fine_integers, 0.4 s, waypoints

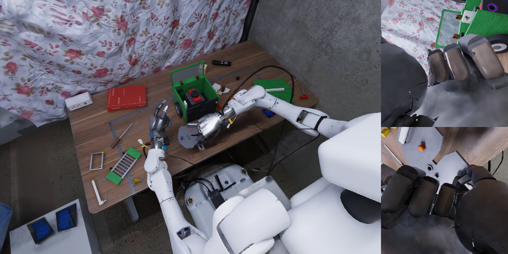R 382 101 109, 14 28 -95, -24 -92 -31, 17, tips -59 -148 230, -60 -176 229, -25 -142 141, -5 -144 132, 11 -151 128. L 554 195 257, 20 -85 49, 77 -17 -62, 80, tips -81 119 217, -86 215 220, -35 149 126, -22 154 116, -3 163 109. Camera 30 341 963, 46 -23 -86, -45 -89 0
38233,10062,10946,-28105,3701,-1459,1701,-5902,-14830,22980,-6040,-17637,22876,-2495,-14212,14148,-522,-14360,13163,1104,-15097,12790,55444,19522,25670,3448,12162,-18887,7995,-8075,11933,21658,-8554,21520,21985,-3488,14944,12553,-2157,15369,11624,-261,16261,10851

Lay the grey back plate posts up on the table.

37503,12320,6584,-30325,1104,-3241,0,-5891,-14834,22979,-6034,-17624,22871,-2495,-14212,14148,-522,-14360,13163,1103,-15099,12787,55444,19526,25671,3451,12162,-18881,8199,-8060,11979,21667,-8536,21483,21993,-3488,14944,12553,-2157,15369,11624,-261,16261,10851
